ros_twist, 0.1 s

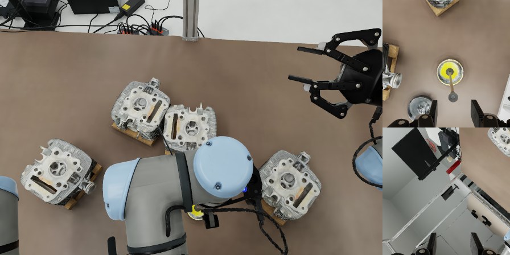R 476 -208 518, 36 91 -19, -70 13 -70, 44. L 290 -73 232, 0 0 -100, -98 -20 0, 44. Camera 210 -29 846, 40 -1 -92, 4 -100 3

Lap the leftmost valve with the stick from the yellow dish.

right_twist: {linear: {x: 0.000, y: 0.000, z: 0.000}, angular: {x: 0.00, y: 0.00, z: 0.00}}
right_gripper: {position: 0.044}
left_twist: {linear: {x: -0.006, y: 0.005, z: -0.053}, angular: {x: 0.00, y: 0.00, z: 0.00}}
left_gripper: {position: 0.044}
